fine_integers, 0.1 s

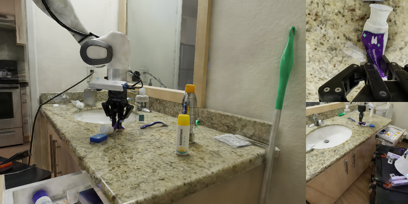R 373 -416 23, -1 3 -100, 0 100 3, 21. Camera -278 -844 235, 91 39 -15, 40 -92 3
37323,-41556,2263,-33,-31304,-437,2149

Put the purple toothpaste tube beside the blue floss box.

38714,-43011,2391,-4,-31364,55,0
